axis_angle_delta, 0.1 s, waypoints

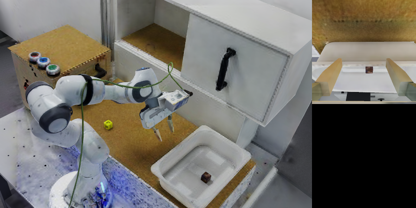R 303 -201 133, -1 -51 -86, 100 -1 0, 79. Camera -619 -875 1287, 59 48 -65, 67 -74 7

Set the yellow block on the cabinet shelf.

position: -1.6 5.5 -0.6; rotation: -0.30 -0.03 0.95 0.6; gripper: 7.9
